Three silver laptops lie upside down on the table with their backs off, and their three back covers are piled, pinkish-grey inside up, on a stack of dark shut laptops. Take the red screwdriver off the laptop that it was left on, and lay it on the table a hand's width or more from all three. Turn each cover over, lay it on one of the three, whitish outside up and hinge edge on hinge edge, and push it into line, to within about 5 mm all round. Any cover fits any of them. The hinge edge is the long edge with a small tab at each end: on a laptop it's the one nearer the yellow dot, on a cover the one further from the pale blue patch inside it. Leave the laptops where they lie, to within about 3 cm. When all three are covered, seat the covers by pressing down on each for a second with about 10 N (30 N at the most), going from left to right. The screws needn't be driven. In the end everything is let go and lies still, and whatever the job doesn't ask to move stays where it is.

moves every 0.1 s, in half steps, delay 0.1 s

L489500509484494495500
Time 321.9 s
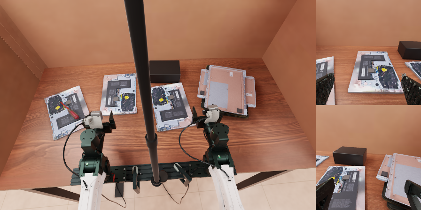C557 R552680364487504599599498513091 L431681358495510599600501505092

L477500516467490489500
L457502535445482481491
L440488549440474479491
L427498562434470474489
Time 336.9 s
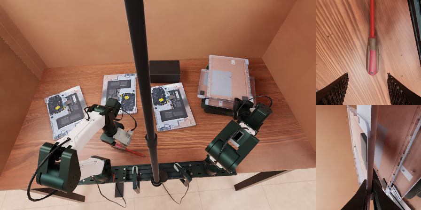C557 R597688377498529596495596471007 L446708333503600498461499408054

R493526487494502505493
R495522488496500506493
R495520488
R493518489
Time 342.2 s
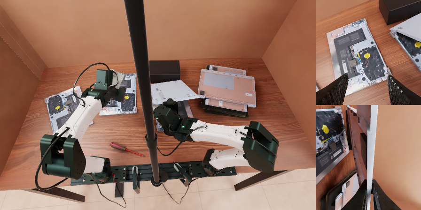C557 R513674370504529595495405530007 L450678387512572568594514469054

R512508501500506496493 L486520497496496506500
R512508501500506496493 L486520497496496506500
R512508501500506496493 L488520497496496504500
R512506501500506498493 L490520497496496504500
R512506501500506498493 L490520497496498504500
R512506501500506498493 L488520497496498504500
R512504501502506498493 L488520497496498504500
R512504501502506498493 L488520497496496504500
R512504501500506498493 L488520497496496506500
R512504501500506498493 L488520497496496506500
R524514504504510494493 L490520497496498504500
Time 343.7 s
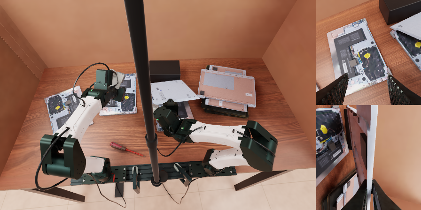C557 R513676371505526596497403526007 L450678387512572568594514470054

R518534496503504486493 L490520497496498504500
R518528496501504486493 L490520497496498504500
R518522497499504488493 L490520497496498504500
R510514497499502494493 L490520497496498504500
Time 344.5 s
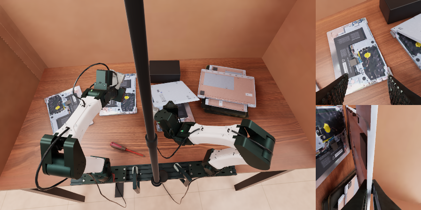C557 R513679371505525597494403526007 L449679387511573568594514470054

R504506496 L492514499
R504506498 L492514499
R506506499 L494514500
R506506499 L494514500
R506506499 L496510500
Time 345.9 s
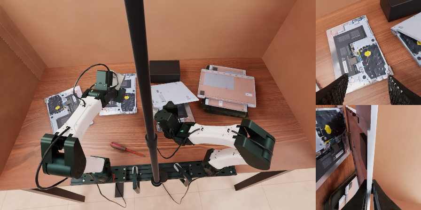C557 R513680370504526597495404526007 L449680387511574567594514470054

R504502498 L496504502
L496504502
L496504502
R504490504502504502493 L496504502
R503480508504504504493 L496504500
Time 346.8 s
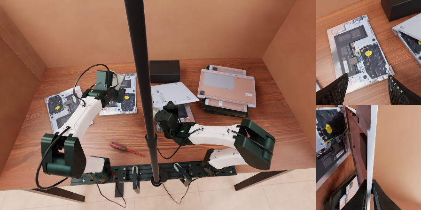C557 R514680371505526597495404526007 L448680387510574567594515470054

R500476506503502506493
R500496500500500500493
hold
R500496502
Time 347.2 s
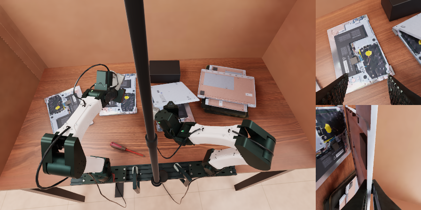C557 R514680370505526596495404526007 L448680387510574567594515470054

R502494504
R502496504
R502496502
R500496502
R502496504
R502496504
R502496504
R500496502
R500496502
R502496504
R502496504
R502496504502502502514
R500496502502502502511
R502496502502502502508
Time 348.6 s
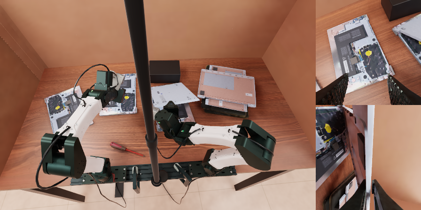C557 R514679371505525597496403526018 L448680387510574567594515470054

R502498504
hold
hold
R498492502498498500500
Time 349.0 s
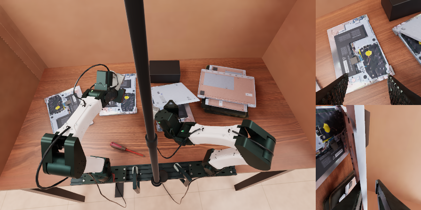C557 R514679371505525597496403525018 L448680387510574567594515470054

R494484501496498500500
R495496494492502497511
R493498489494508500511
R491510483496512504519
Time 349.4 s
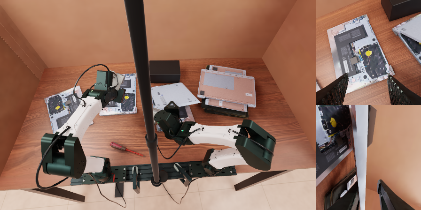C557 R516683368510531595489406532032 L448680387510574567594515470054

R492524481496514504514
R492532481496516504519
R491532485498518506513
R489532489499518510519
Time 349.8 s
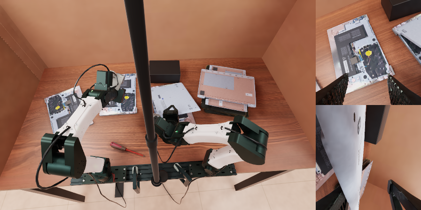C557 R517691365517536592484409539054 L448680387510574567594515470054

R489534493499518510513
R486540495497516510519
R482546497495516510513
R482542497495514508510
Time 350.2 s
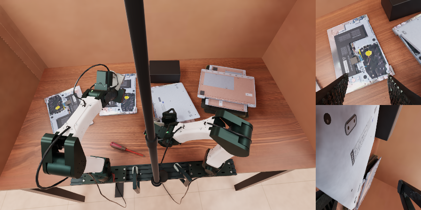C557 R518701363527540587485412545080 L448680387510574567594515470054

R482538499495512508500
R482530501497508510500
R482526501495506508500
R482522501498506506500
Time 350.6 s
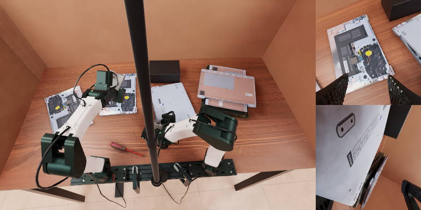C557 R518707362532542585488413548083 L448680387510574567594515470054

R480520502498504504500
R482518503498504504500
R484516503
R484508503
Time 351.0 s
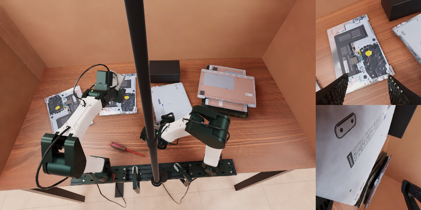C557 R517710362533543584490413548083 L448680387510574567594515470054

R488504503
R492504501
R498508498
R498508498
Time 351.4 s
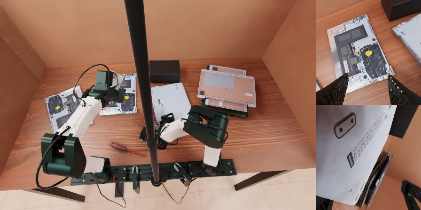C557 R517710362533543584491413548083 L448680387510574567594515470054

R502508496
R502508496
R502508496
R502506496
R502508496
R502508496
R502508496
R502508496
R502508496
R502506496
R502506496
R502506498
R502506498
R502504498
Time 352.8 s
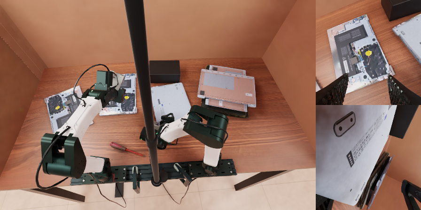C557 R517711362533543584492413548083 L448680387510574567594515470054

R502504498
R502504498
R502504498
R502504498
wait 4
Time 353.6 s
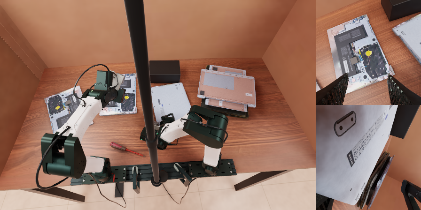C557 R517712362533544584491413549083 L448680387510574567594515470054

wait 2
R494498505
R489494509502500500500
R495494512
R499492514
R503490514502502502500
R507490511
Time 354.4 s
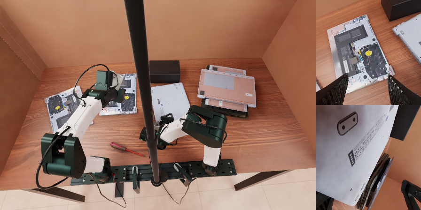C557 R516712363531544584490413549083 L448680387510574567594515470054

R507490511
R507490511
R505492506
R506496504
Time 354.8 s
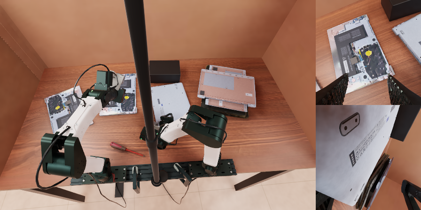C557 R516712363532544584489413549083 L448680387510574567594515470054

R506496504
R506494504
R506494504
R504494504
R504494504
R504494504
R504494504
R506494504
R504494504
R504494504
R504494504
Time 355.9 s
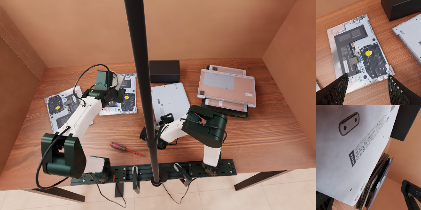C557 R516712363532544584490413549083 L448680387510574567594515470054

R504494504
R504494504
R501490508
R499486510504502504500
R499488508
R499488508502498502500
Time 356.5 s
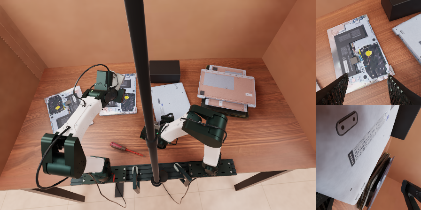C557 R517712363533544584491413549083 L448680387510574567594515470054

R498488506
R500488504
R502496500
R502502496498498498500
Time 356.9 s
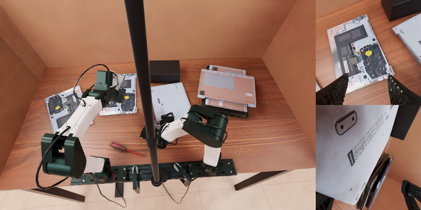C557 R517712364532544584491413548083 L448680387510574567594515470054

R502500496
hold
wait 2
R495498484498490500500
R491496467498484502500
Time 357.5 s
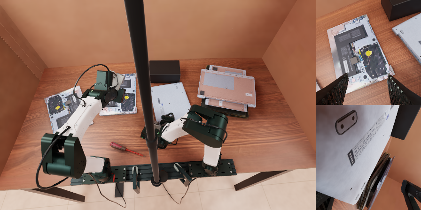C557 R517712363532544584491413549083 L448680387510574567594515470054

R496494450498478500500
R495490441498474502500
R488468449500478506500 L505492506502500498500
R479446462501484512500 L509484515504500496500
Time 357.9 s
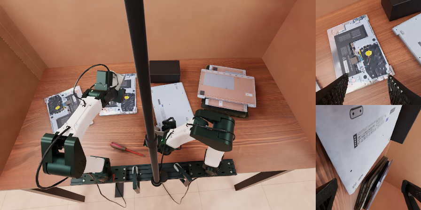C557 R518711355523544587481415549083 L448680387510574567594515470054

R487446487502502528500 L524490520503502490500
R500450506501518540500 L540492523499504484500
R516478521497534556500 L560494529496504476500
R532500531494546568500 L575492534497506468500
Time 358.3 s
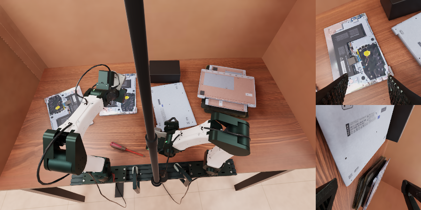C557 R520704354522546586493413549083 L452684389512576564595511469054

R537512537494550574494 L585490537495506463500
R539516535496550576494 L589492535491506463500
R539516533496550576494 L591490538491506461500
R535514533498550578500 L593490538491504461500
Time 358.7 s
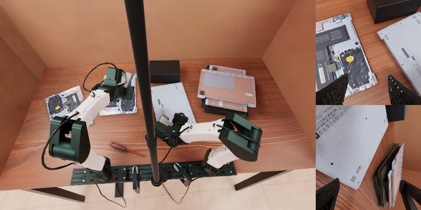C557 R528704361527555579540419543077 L464687394525577559594495467054

R533512535501548580495 L593492536489504461500
R533512535503548581500 L596492534489504461500
R533508533506546579500 L598492532487504461500
R533506533508544579500 L598492532485504461500
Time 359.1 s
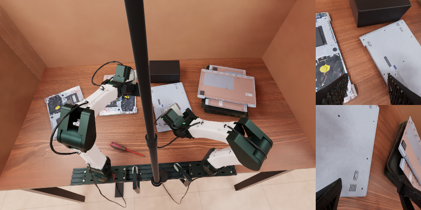C557 R537704368526562574578441522072 L477690398538576553592478467054

R535502535511544581494 L602492532485504461500
R535500535513544581494 L602494530485504461500
R537496535517542582494 L606496529483504460500
R539492535519540580500 L606496527481506460500
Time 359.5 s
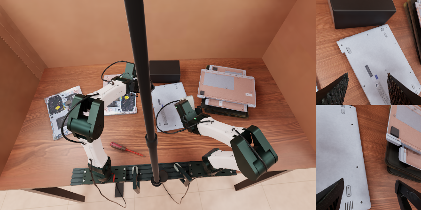C557 R546703375522563574597475493065 L491693403551572547586460468054

R547488534521538580500 L608496527479506458500
R550486532525536580500 L610496525479506458500
R554486527527534581494 L615498522477506458500
R556486523529532581494 L617500520475506460500
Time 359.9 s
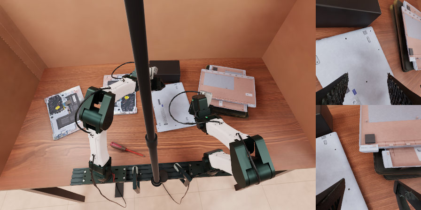C557 R561700381519557580591521463060 L509697408565565538576441472054

R563486517532532579494 L617504518473508460500
R567484514534530579500 L617504516471508457500
R572492502533530581500 L617506512471508457500
R575500494533528581500 L618506506469510457500
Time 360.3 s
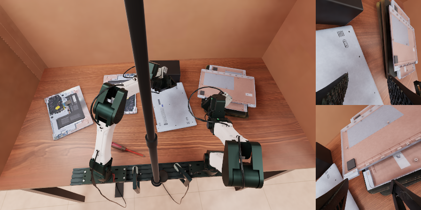C557 R579696382522547586565559451055 L527701412578555530562425478054

R574510480533526583494 L616506500467512459500
R573520470531526583494 L615508497465512459500
R564528457531524585494 L605506495467512463500
R558530451533522585500 L595506492469512467500
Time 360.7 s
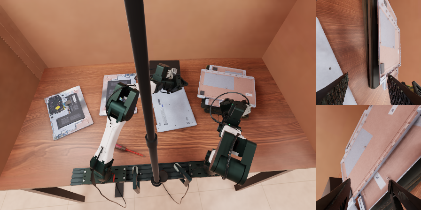C557 R596698377527540588530583453048 L542705414587544521547413485054

R540528453528516575500 L581496493478510474500
R525522462525510564500 L568484498486508481500
R501510484519500542500 L552486500491504489500
R486504499514492525500 L538492503493500493500
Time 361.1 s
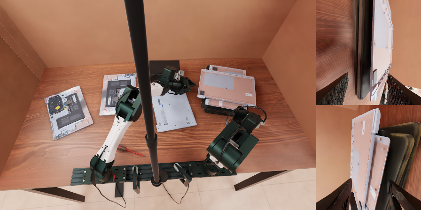C557 R605702369529537588496593462047 L553706413592537516539408491054

R480506504507490515500 L524498502494500498500
R484510501501492510500 L514502501
R488510499499494508500 L504498502
R490508499500494506500 L498492504500500500500
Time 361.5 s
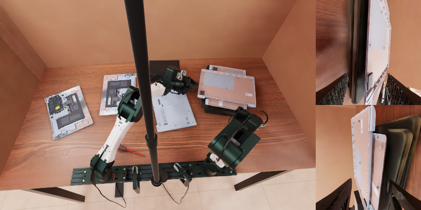C557 R604702369526537589492593464047 L554706413592537515538408493054

R490504501502494504500 L498492504
R490502501502494504500 L498494502
R490504501502494504500 L500494500
R490502501502494504500 L502494498
R492502501502494502500 L502494498
R492502501502494502500 L502494498
R492502503502494502500 L500494498
R490502503502494502500 L500494500
R490502503502494502500 L500494500
R490502503502494502500 L502494498
R490502503502494502500 L502492498
R490502501502494502500 L502492500
R492502501502494502500 L500492500
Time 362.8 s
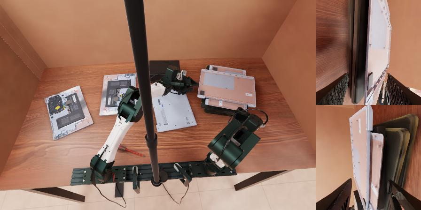C557 R603703369525537590492593464047 L554706413592537515538408493054

R494502501 L500492500
R496502502 L502492500
L502492500
L502492500
